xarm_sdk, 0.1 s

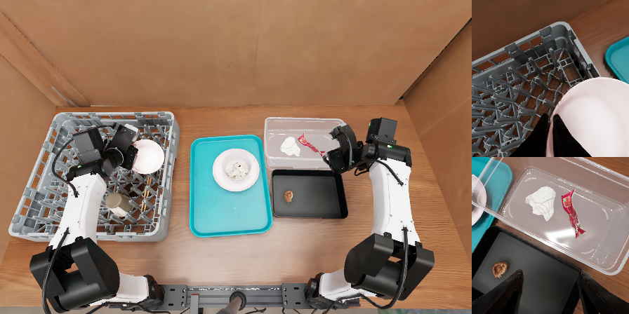R 402 -323 203, 47 23 -85, 42 -91 -2, 48. L 451 336 196, 71 -11 -69, -36 -90 -24, 7. Camera 54 -15 905, 45 0 -90, -1 -100 -1
right.set_servo_cartesian([402.1, -323.2, 203.3, -178.9, -31.5, 24.1])
right.set_gripper_position(431)
left.set_servo_cartesian([450.9, 336.2, 195.7, -161.1, -43.1, -35.2])
left.set_gripper_position(66)

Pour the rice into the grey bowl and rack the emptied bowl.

right.set_servo_cartesian([402.0, -323.2, 203.1, -178.9, -31.5, 24.2])
right.set_gripper_position(430)
left.set_servo_cartesian([453.8, 386.3, 202.4, -183.5, -45.5, -17.5])
left.set_gripper_position(0)
